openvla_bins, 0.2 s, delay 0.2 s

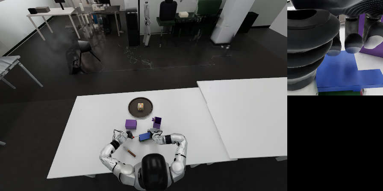R 53 351 1021, -22 71 67, 22 70 -68, 51, tips -10 -71 134, -11 -135 132, 4 -79 86, 19 -84 84, 33 -87 74. L -98 371 1025, 60 70 39, -23 -32 92, 13, tips -10 83 132, -12 109 132, -1 79 85, 14 83 83, 28 83 77. Camera 1062, -2 -64 -77

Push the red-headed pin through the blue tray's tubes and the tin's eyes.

129 129 128 128 128 128 15 128 128 128 128 128 128 128 128 128 128 128 128 128 128 128 128 128 128 129 127 129 0 128 128 128 128 128 128 128 128 128 128 128 128 128 128 128
